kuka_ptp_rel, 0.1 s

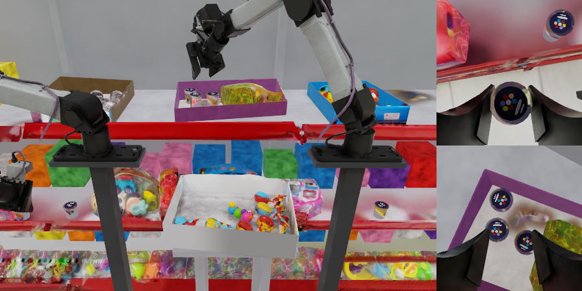R joints 45 126 98 -9 12 9, 440 82 489, 70 40 -59, 49 -87 0, 60. L joints 80 169 84 0 50 90, 171 666 113, 76 -8 -65, -17 -98 -8, 46. Camera -697 13 763, 90 1 -44, 1 -100 0

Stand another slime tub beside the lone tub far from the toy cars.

R: PTP_REL {A1 0.21, A2 0.75, A3 0.93, A4 -0.23, A5 0.20, A6 0.15}
L: PTP_REL {A1 -0.18, A2 0.59, A3 0.52, A4 0.32, A5 0.03, A6 -0.26}
L: GRIP(34.2)
